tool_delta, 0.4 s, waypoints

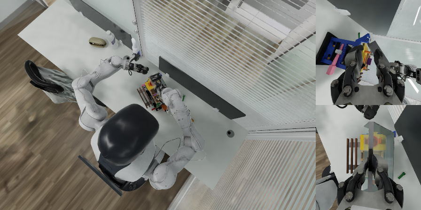R 1 1013 369, -36 74 57, 88 7 47, 8. L -83 1100 539, 95 31 -8, 31 -95 -1, 24. Camera 1312, 1 98 22, 100 -1 0

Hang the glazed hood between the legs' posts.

R509499506500500499492 L500500500500500500499
